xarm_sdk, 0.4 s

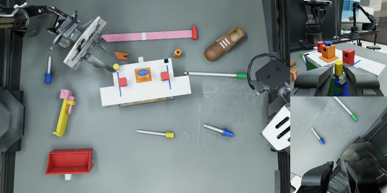R 12 -297 205, -1 -10 -99, 62 -78 7, 19. L 148 79 113, -60 -80 0, -80 60 0, 14. Camera 24 -4 714, 7 0 -100, 0 -100 -1
right.set_servo_cartesian([12.4, -297.3, 204.8, 175.8, 4.1, 38.3])
right.set_gripper_position(256)
left.set_servo_cartesian([148.0, 79.0, 112.7, -86.5, -89.8, 139.6])
left.set_gripper_position(188)

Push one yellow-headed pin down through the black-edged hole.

right.set_servo_cartesian([2.3, -255.7, 183.9, 177.6, 1.6, 48.9])
right.set_gripper_position(456)
left.set_gripper_position(0)
